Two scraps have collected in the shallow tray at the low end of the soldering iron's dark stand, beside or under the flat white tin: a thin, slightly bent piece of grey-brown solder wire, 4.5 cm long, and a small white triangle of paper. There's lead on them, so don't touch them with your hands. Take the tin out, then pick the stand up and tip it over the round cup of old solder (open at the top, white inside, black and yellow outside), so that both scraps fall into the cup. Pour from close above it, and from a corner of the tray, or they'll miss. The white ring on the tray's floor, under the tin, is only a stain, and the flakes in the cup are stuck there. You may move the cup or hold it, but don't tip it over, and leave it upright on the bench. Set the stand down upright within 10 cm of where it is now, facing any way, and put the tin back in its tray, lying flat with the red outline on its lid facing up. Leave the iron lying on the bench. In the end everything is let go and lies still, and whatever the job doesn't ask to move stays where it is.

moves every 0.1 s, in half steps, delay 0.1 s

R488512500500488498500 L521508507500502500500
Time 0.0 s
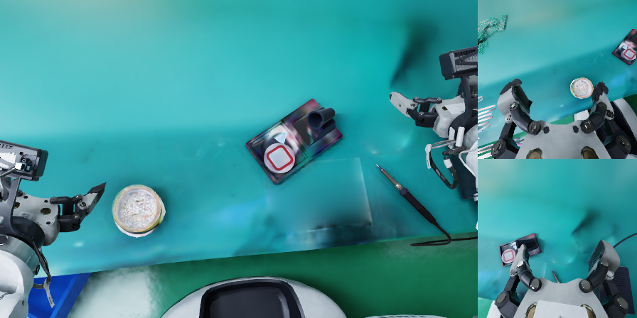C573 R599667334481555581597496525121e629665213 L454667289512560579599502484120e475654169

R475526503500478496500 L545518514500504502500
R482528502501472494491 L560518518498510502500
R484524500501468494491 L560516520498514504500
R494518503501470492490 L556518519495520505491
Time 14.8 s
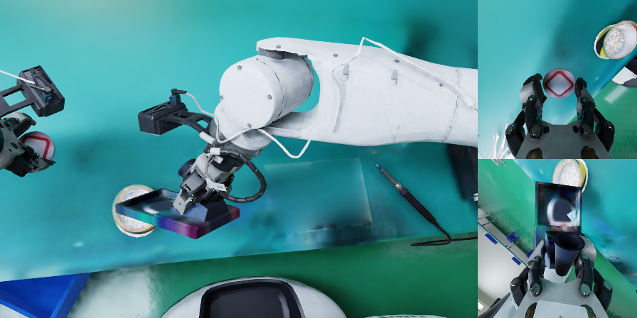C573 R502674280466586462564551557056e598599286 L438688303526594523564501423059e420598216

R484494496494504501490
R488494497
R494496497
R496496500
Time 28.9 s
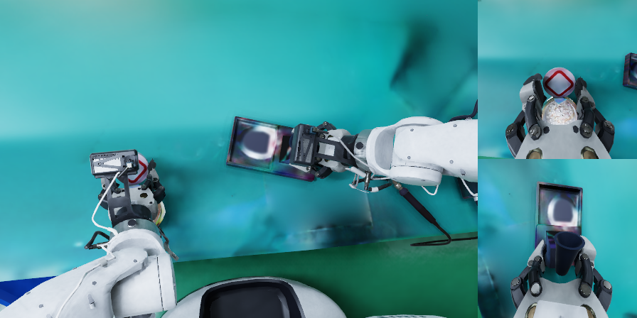C573 R551710315436574522513482597055e640604280 L475701301484553583598502518059e427625213

L502484484512500501490e504516464
L502484484512498503490e505518458
L498496488506496501490
L501504492
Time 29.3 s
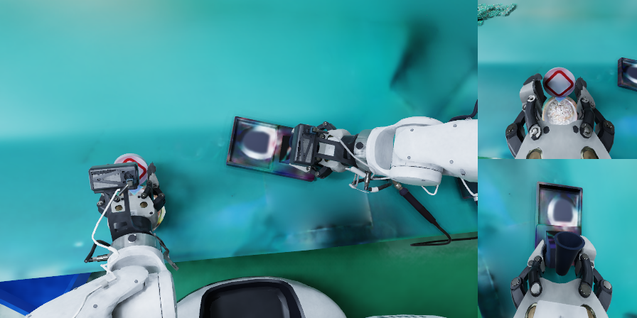C573 R551710315436574522513482597055e640604280 L475697298483544588598501518059e428628206

Le497494508
Le494490515
Le494486519
Le494486519
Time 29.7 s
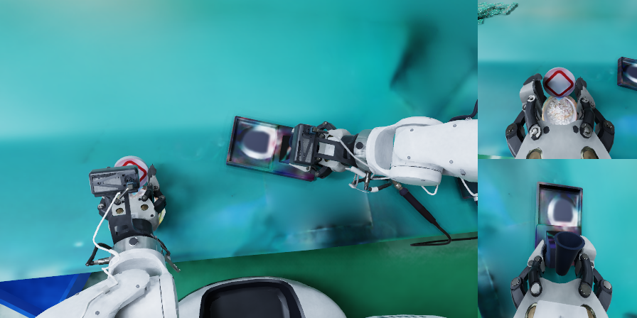C573 R551710315436573523514482597055e640604280 L475697298483544588598501519059e429630204

Le494486519
L499496508
L498492516
L495494522
L495498522
L495498522
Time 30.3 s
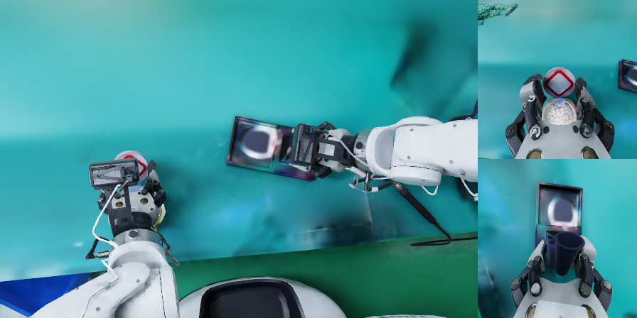C573 R551710315436573523514482597055e640604280 L475697300482545588598501519059e429630204

L496498516
L496500514
L499504512
L498504514
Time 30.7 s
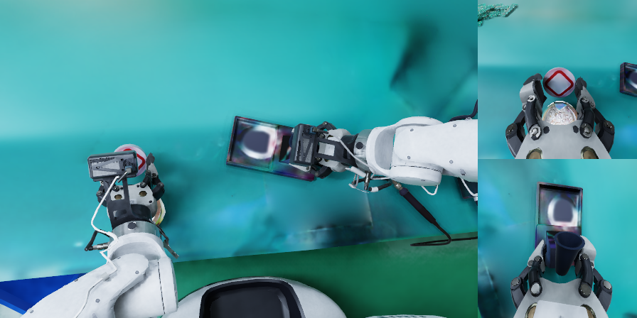C573 R551710315436573523514482597055e640604280 L474697303482545588598501519059e430631205

L499504512
L499504512e507510493
L499502508e507510491
L498504502
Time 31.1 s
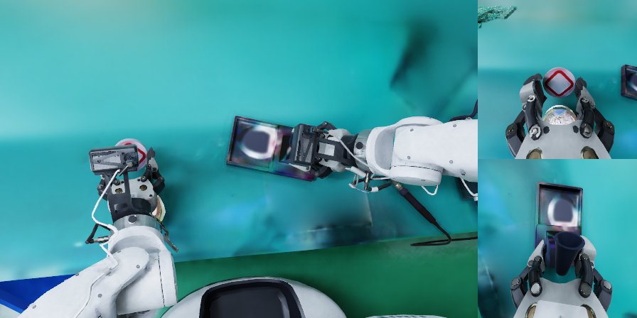C573 R551710315436573523514482597055e640604280 L474698306483544588598501519059e431632206

hold
hold
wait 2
L498506498486500498490
L498510498472500497490
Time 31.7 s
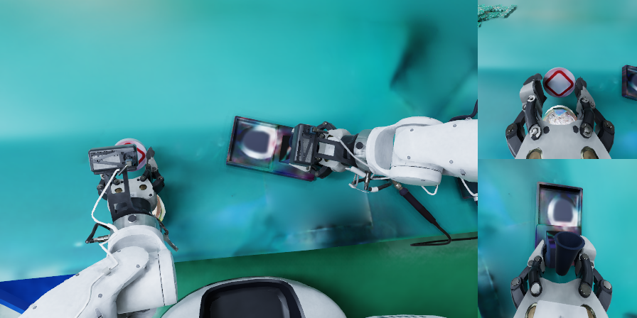C573 R551710315436573523514482597055e640604280 L474699305482547586598501519059e431632206

L500500504470502496490
L503500504468502494490
L502502500468500494490
L502502500470500494490e497486524
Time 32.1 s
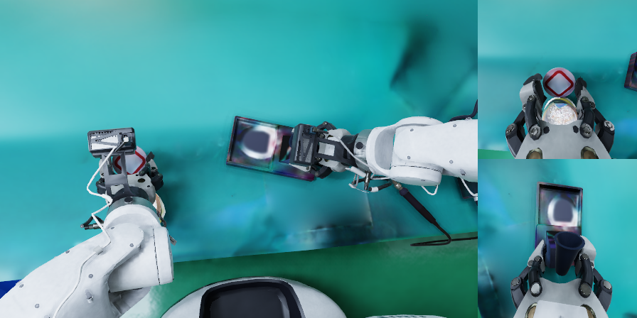C573 R551710315436573523514482597055e640604280 L474702304485568572598502518059e428627211

L500504498468500496490e499490524
L500504500468500496490
L500498500484500498490
L501496494
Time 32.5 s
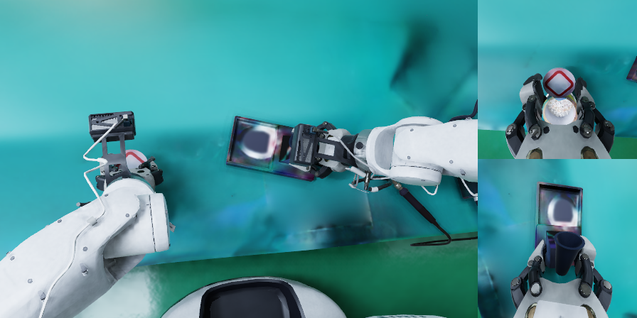C573 R551710315436573523514482597055e640604280 L474704303488583555598503518059e428625216

L504500484
L504502482
L502502482
L502502482e499508480
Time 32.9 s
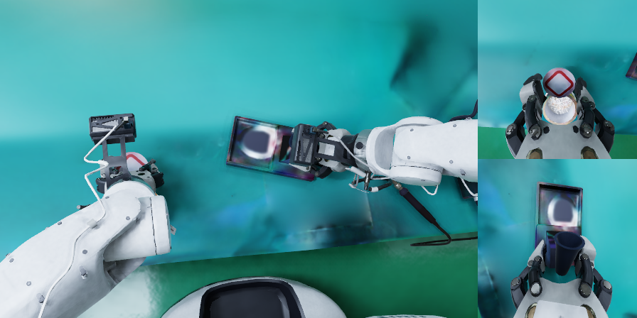C573 R551710315436573523514482597055e640604280 L475703301488583555598503518059e428624216

L502502482e501510478
L504504482
L503492492
L500478502
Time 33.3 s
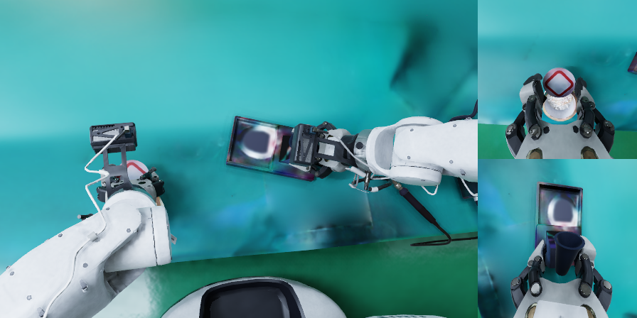C573 R551710315436573523514482597055e640604280 L475704297488583554598503518059e427625213

L497464522
L496460532
L492460545
L490464551
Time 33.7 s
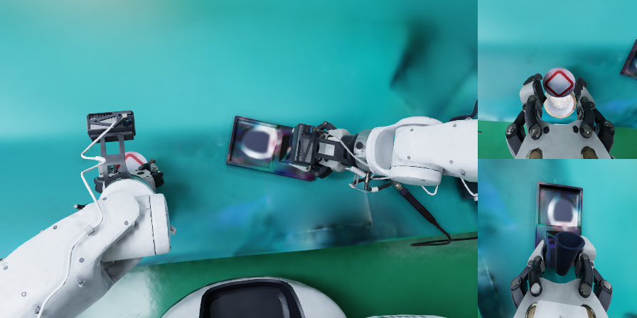C573 R551710315436573523514482597055e640604280 L475698301488584554598503518059e427624214

L493476541
L497486526
L498492514e506512499
L496494514e507514495
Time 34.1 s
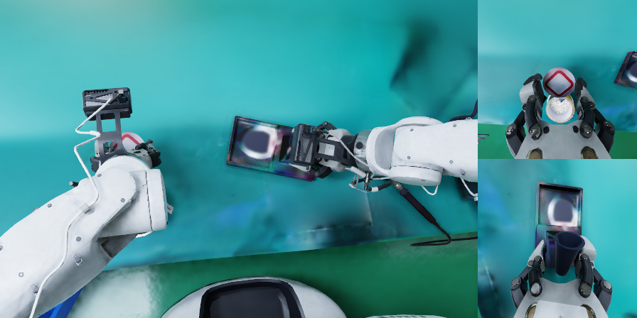C573 R551710315436573523514482597055e640604280 L474694308487583554598503518059e428623218

L499498510
L499498510
L499496510
L499496508
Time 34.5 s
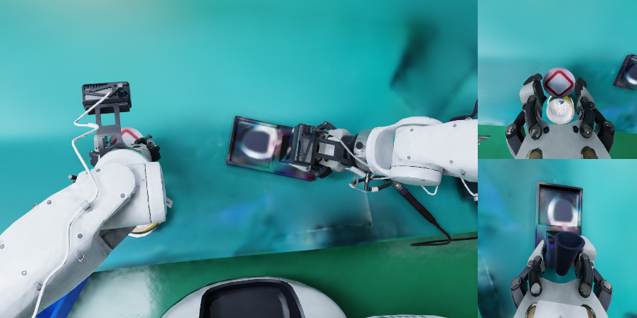C573 R551710315436573523514482597055e640604280 L473693310488583554598503518059e429625218

L500498504
hold
hold
R500500500502498500527 L524502505500506500490
R500500498502498500527 L546506506498512500490
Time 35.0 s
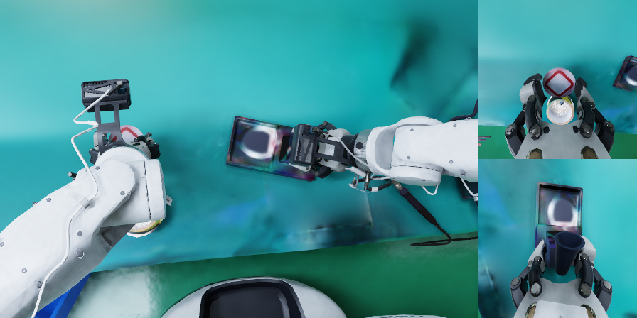C573 R551710316436573523513481597056e640604280 L474693311488583555598503517059e429625219

R500500498500500502522 L556510505496524501490
R497500494498500502506 L554510505494532503490
R507492491 L548508504494534503490e512512516
R518486488 L544506505494534503490e513512512
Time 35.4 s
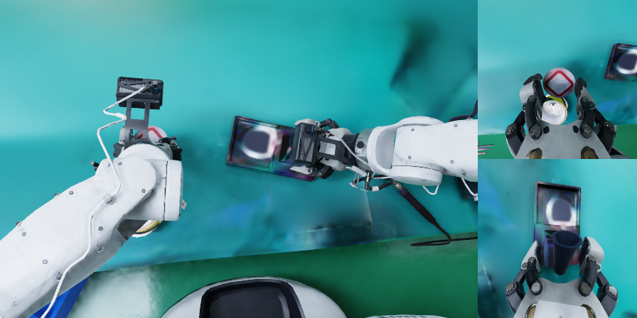C573 R552710316436573523514481597080e640603280 L485695311497585553600505498059e431626224

R525480491 L542508503492534503490
R525480491 L542508505494534503490
R523478491 L541506507494534503490
R523478491 L542508505492536503490
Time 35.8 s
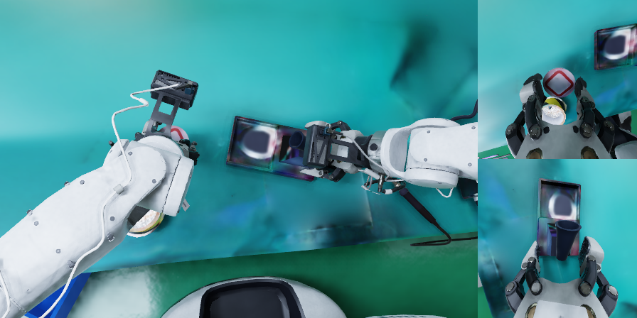C573 R557707314436573523514482597080e645600278 L494697312509588548596506472059e434628227

R523480491 L543506507494536503490
R525480491 L543506507493534505490
R526480489 L544506505493534505490
R525478491 L541506507494536503490
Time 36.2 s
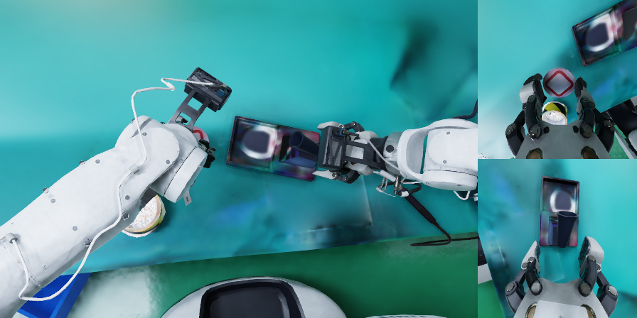C573 R562703312436573523514482597080e650597275 L504698313518590539584506447059e437628234

R524478489 L541508507494536503490e527510528
R523478491e533494474 L542508505494534503490e531510530
R523480491e533496474 L548506506494532503490
R521478493 L545508508494534503490
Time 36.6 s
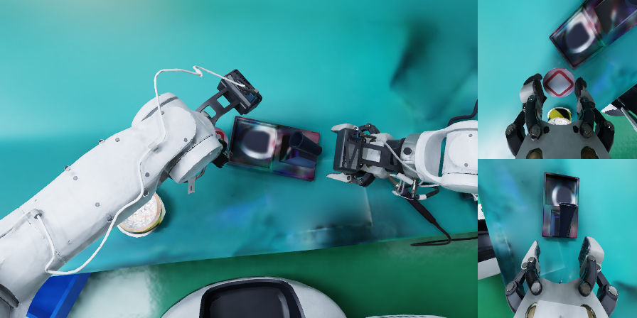C573 R567699310436574523513482597080e656595271 L513700314525593529567505426059e443629240

R511484495 L547508508494524501490
R504494497 L539508507496512501490
L536506502498510502490
L518504500
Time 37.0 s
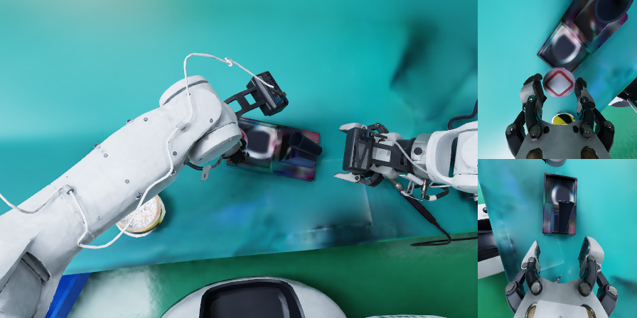C573 R569697310436573523514481597080e659594268 L522701315527594521554503416059e449629247

L514502502
L514504502
L518504502
L514504502
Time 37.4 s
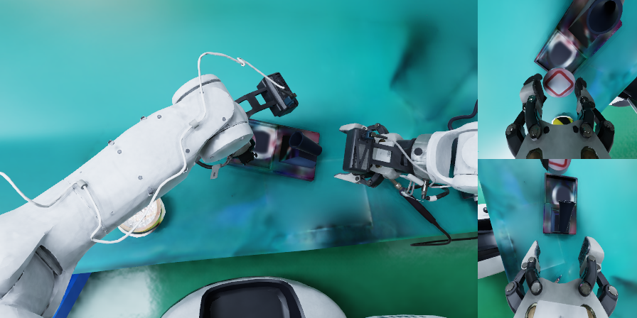C573 R569697309436573523514482597080e659594268 L526702315528594520553503415059e452630248

L512502501
L510502501e510510499
L510502501e510512499
L512504498
